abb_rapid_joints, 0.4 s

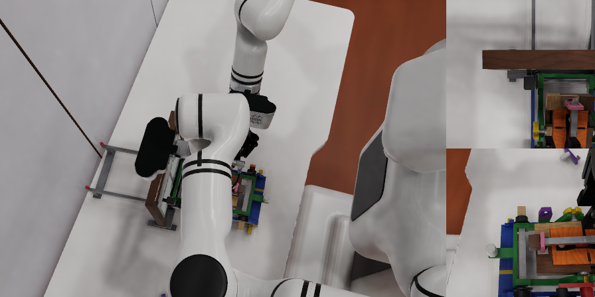R joints 57 80 26 82 102 -42 -234, 299 -57 83, -3 46 -89, 100 9 1, 13. L joints -81 -96 -42 -73 -80 85 103, 319 36 135, 1 0 -100, 7 -100 1, 21. Camera 227 260 949, 11 -36 -93, -96 -29 0
T_ROB_R: MoveAbsJ [56.7,79.7,26.1,82.4,101.9,-42.0,-233.8], vmax, fine, tool0;
T_ROB_R: g_MoveTo 12.7;
T_ROB_L: MoveAbsJ [-81.1,-95.6,-42.2,-73.0,-80.1,84.9,103.4], vmax, fine, tool0;
T_ROB_L: g_MoveTo 21.3;

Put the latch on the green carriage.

T_ROB_R: g_MoveTo 11.1;
T_ROB_L: MoveAbsJ [-74.3,-86.8,-38.0,-94.7,-71.2,85.2,89.8], vmax, fine, tool0;
T_ROB_L: g_MoveTo 20.6;
